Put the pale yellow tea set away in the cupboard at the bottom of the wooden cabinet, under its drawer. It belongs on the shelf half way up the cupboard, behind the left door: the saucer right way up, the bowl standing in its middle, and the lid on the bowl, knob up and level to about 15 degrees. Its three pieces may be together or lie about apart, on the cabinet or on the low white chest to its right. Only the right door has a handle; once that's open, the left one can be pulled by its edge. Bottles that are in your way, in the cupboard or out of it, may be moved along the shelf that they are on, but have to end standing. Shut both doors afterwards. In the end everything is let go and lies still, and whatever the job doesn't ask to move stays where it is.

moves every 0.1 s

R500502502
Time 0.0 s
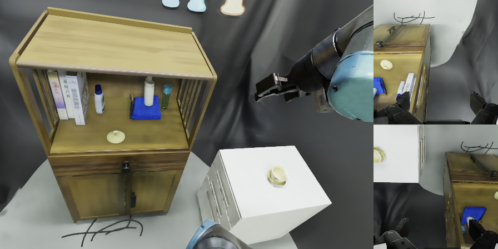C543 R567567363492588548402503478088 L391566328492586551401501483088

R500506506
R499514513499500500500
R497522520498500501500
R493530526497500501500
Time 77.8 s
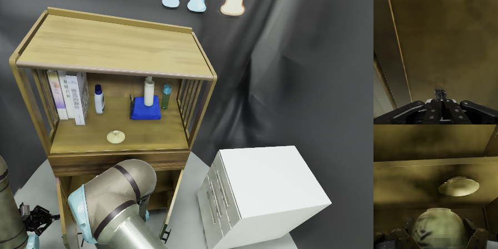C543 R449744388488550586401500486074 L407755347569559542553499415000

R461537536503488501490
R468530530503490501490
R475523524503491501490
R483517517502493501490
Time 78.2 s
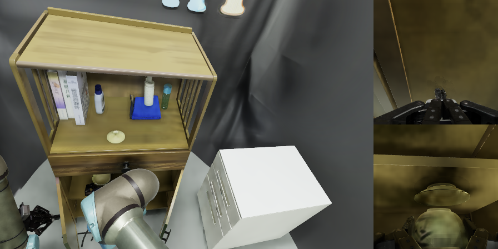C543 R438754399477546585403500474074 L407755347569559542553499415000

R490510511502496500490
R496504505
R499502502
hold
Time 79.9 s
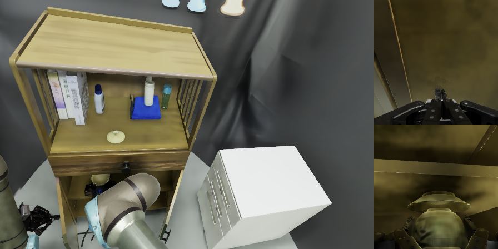C543 R436758401475545586404500472074 L407755347569559542553499415000

R500503500
R500502500
R500503500
R500503500
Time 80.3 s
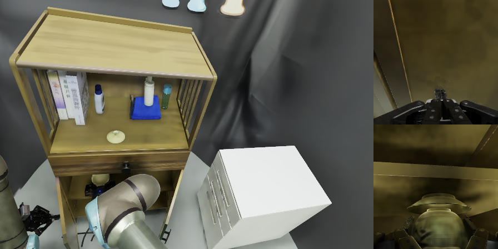C543 R436759401475545586404500472074 L407755347569559542553499415000

R500503501
R500502501
R500502500
R500503500
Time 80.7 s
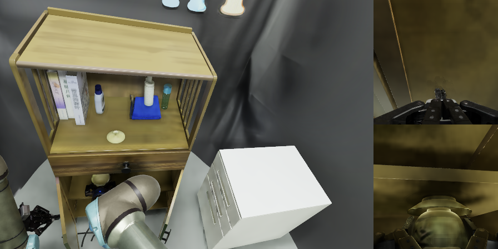C543 R436760401475545586404500472074 L407755347569559542553499415000

R500503500
R500503500
R500503500
R500503500
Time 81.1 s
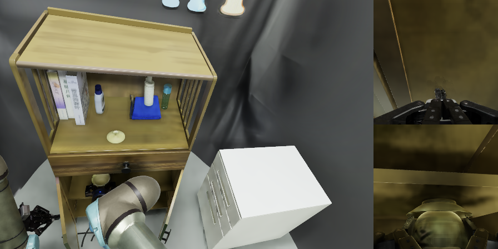C543 R436761401475545586404500472074 L407755347569559542553499415000

R500503500
R500503500
R500503500
R500503500
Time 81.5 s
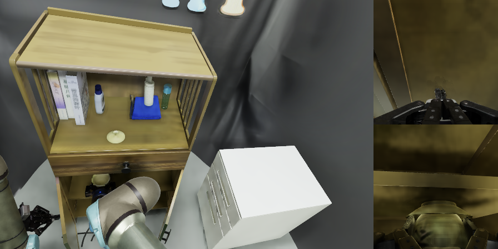C543 R436762401475545586404500472074 L407755347569559542553499415000

R500500500
hold
R500499500
R499498501
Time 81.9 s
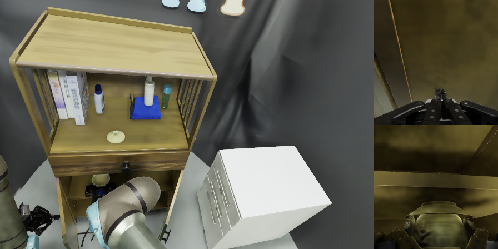C543 R436762401475545586404500472074 L407755347569559542553499415000

R499497500
R500497500
R500497500
R499498501
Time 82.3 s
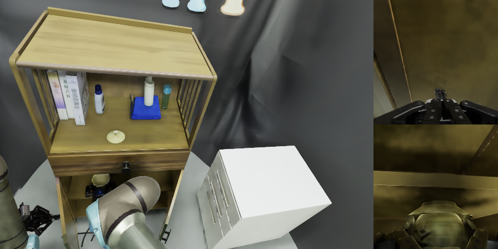C543 R436761401475545586404500472074 L407755347569559542553499415000

R499498501
R499498501
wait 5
R500500500500500500514
R500500500500500500514
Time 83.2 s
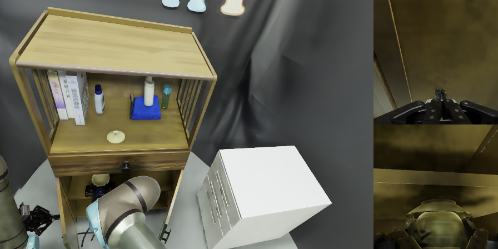C543 R436761401475545586404500472075 L407755347569559542553499415000

R500500500500500500514
R500500500500500500512
hold
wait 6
R502495493
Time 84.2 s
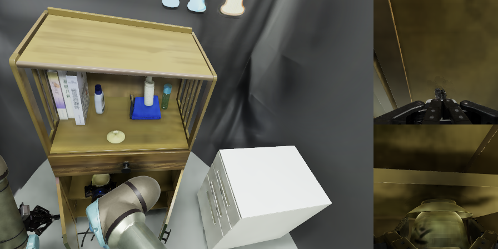C543 R436761401475545586404500472088 L407755347569559542553499415000

R505490485
R507484476
R508481473
R512474463500501500460
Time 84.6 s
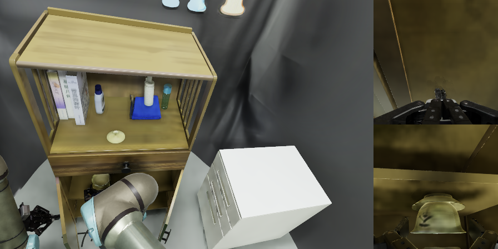C543 R439755393475545586404500472088 L407755347569559542553499415000

R516468454499503500460
R518463447497506498460
R518463447496509497475
R518458452496508496491
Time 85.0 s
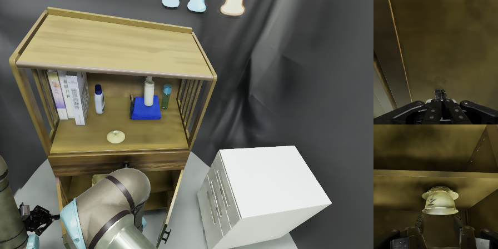C543 R445743374483549585402502479047 L407755347569559542553499415000

R518453456496505496500
R517444469497499495500
R515440477498494495500
R513436488500490495500
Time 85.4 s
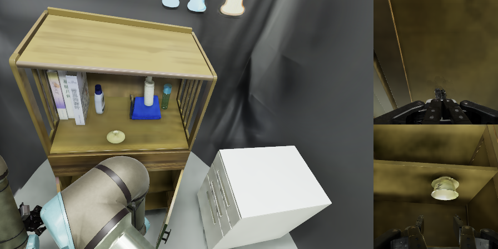C543 R450722363484553583403507477047 L407755347569559542553499415000

R511435491500488496500
R511434494500487496500
R511434494500487496500
R512434495500487495500
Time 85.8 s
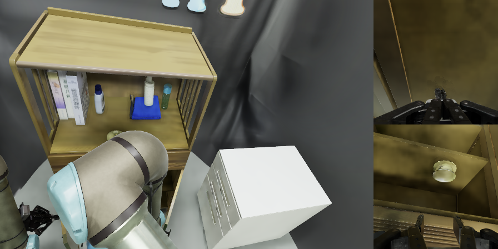C543 R454699360474554580408512462047 L407755347569559542553499415000

R511435495500488495500
R512435494500487495500
R511435494500487496500
R512434494500487496500
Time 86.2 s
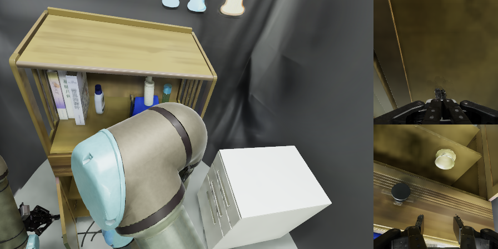C543 R458675358465556575416517448047 L407755347569559542553499415000

R511434494500488496500
R510443495500489496500
R508452496500490496500
R505474498500495498500
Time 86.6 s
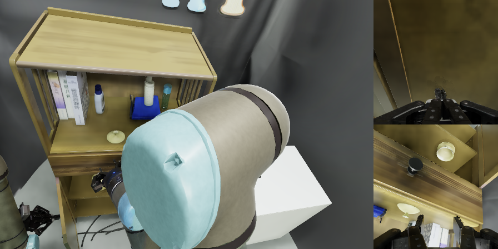C543 R462655356458558569425520437047 L407755347569559542553499415000

R502489498
hold
hold
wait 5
R496501523501503505500
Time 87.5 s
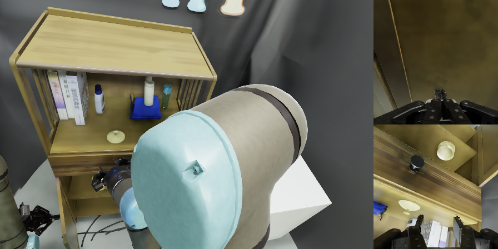C543 R462654356458558569425520437047 L407755347569559542553499415000

R494506571502510517500
R500513614504516528500
R509516605504515526500
R509511555503508514500
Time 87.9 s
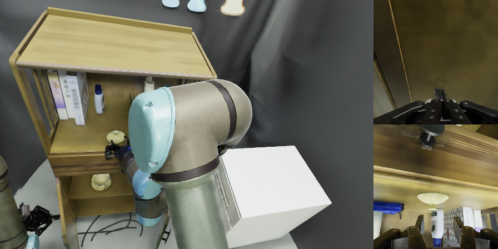C543 R464658389456542579413501451047 L407755347569559542553499415000

R503503515501502503500
hold
hold
hold
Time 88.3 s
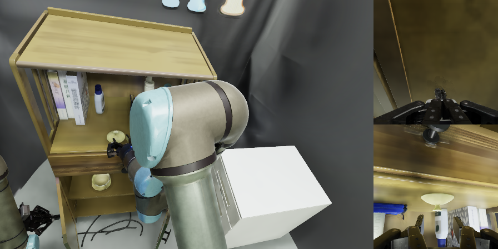C543 R464658390456541580413500451046 L407755347569559542553499415000

hold
R497501505
R494504510
R492507513
R496506508
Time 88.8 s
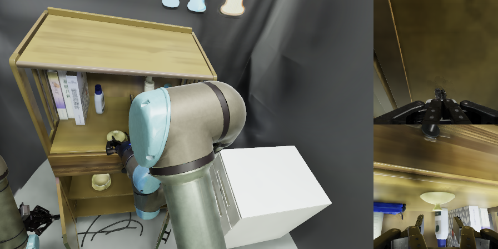C543 R462659394456541580413500451047 L407755347569559542553499415000

R496506508
R495507509
R492509513
R493509512
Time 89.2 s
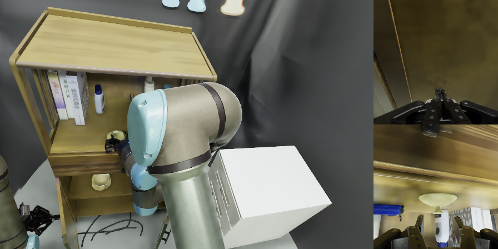C543 R460661397456541580413500451047 L407755347569559542553499415000

R493508512
R493508512
R493508513
R495507510
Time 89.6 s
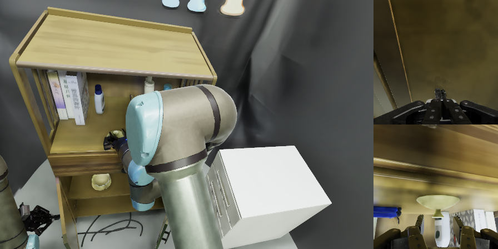C543 R458663402456541580413500451047 L407755347569559542553499415000

R495507509
R495507509
R495508510
R496506507
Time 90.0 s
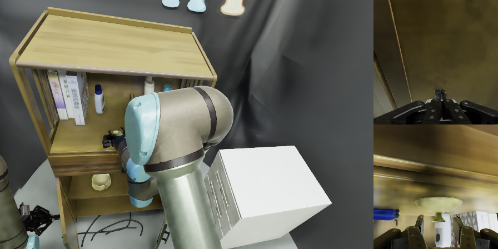C543 R456665405456541580413500451047 L407755347569559542553499415000

R498504504
R500502501
R501502500500500500460
R501502499500500500460
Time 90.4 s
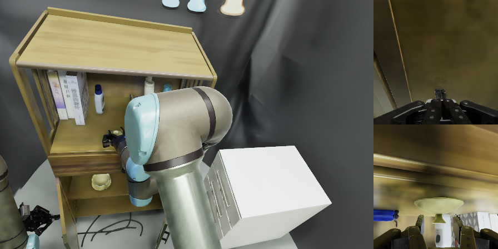C543 R456665406456541580413500451038 L407755347569559542553499415000

R500502500500500500460
R500501500500500500470
R500501500500500500480
R500501500500500500480
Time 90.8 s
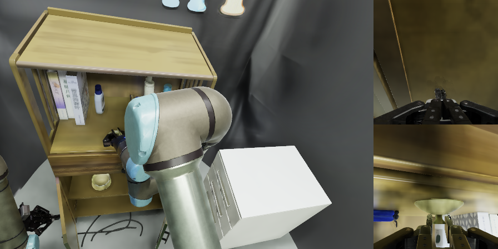C543 R456666406456540580413500451020 L407755347569559542553499415000

R500501500500500500480
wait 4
R500492500
R500483500
R500475500
R500474500
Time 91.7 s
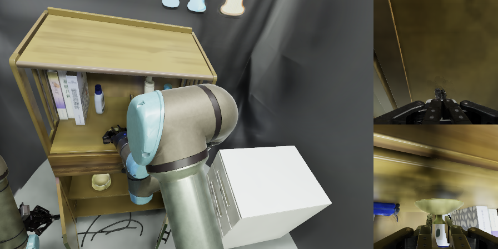C543 R456660406456541580413500451020 L407755347569559542553499415000

R500483500
R500491500
hold
hold
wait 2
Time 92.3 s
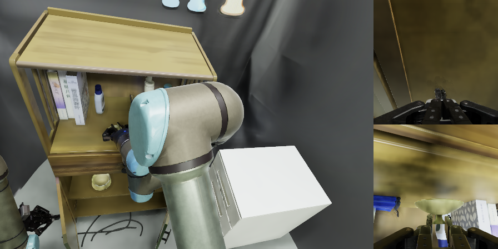C543 R456657406456541580413500451020 L407755347569559542553499415000

hold
hold
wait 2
R495501473
R491502415499502501490
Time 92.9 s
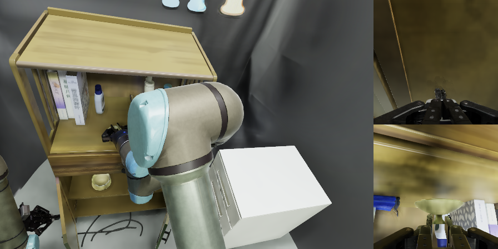C543 R455657400456541580412500452020 L407755347569559542553499415000

R495500364499503501490
R501499399
R507496434
R504498477
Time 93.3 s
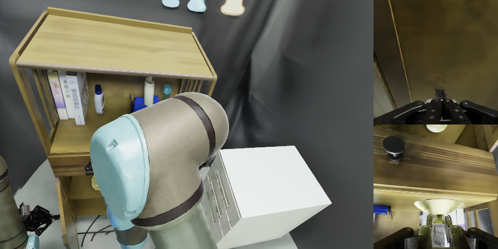C543 R454657366458541581411499454020 L407755347569559542553499415000

R503499480
R500500501
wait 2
R496507501500501500490
R489525502499502500490
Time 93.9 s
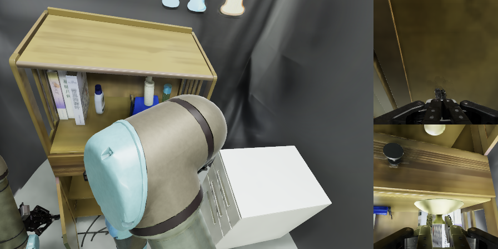C543 R453658364458541581411499454020 L407755347569559542553499415000

R479551501499504499490
R474575497499505499490
R473591490500506498490
R480598484500506499490
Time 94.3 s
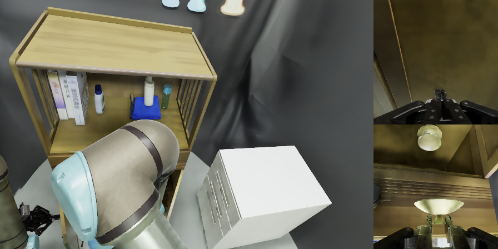C543 R444685363464542583408500460020 L407755347569559542553499415000

R487594479501506499490
R495580479501504499490
R499553484501503499490
R501525492
